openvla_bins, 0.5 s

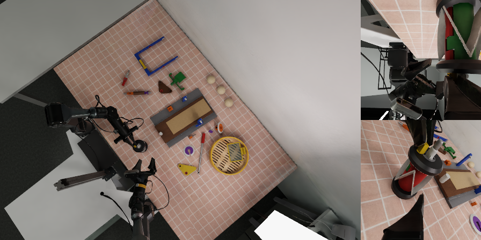R -186 223 1259, 14 -82 55, 85 -19 -50, 86. L -255 133 1263, 49 79 37, 83 -56 9, 9. Camera 1400, 0 -14 -99

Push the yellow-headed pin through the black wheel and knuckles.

128 128 128 128 128 128 219 128 128 128 128 127 128 66
